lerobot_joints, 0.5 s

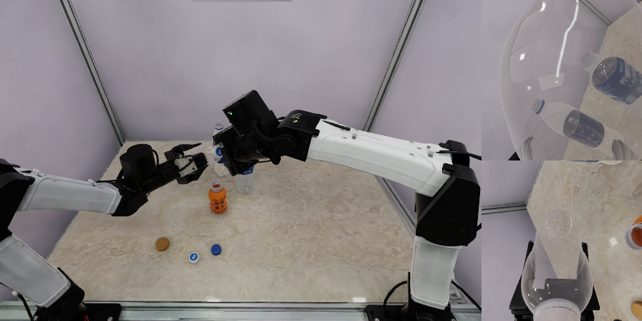R joints 63 109 110 -39 17 100, 295 53 284, 60 54 -59, -41 -42 -81, 59. L joints -32 88 39 46 13 55, 364 123 218, 70 -71 -7, -45 -36 -82, 59. Camera -173 -1 652, 76 1 -65, 1 -100 -1
{"right_j1.pos": 62.5, "right_j2.pos": 108.9, "right_j3.pos": 110.1, "right_j4.pos": -38.8, "right_j5.pos": 16.8, "right_j6.pos": 99.7, "right_grip.pos": 63, "left_j1.pos": -31.8, "left_j2.pos": 88.4, "left_j3.pos": 38.7, "left_j4.pos": 46.0, "left_j5.pos": 13.2, "left_j6.pos": 55.5, "left_grip.pos": 63}

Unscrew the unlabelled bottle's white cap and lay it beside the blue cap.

{"right_j1.pos": 62.7, "right_j2.pos": 109.3, "right_j3.pos": 110.5, "right_j4.pos": -38.1, "right_j5.pos": 17.0, "right_j6.pos": 99.7, "right_grip.pos": 63, "left_j1.pos": -31.8, "left_j2.pos": 88.4, "left_j3.pos": 38.7, "left_j4.pos": 46.0, "left_j5.pos": 13.2, "left_j6.pos": 55.5, "left_grip.pos": 51}
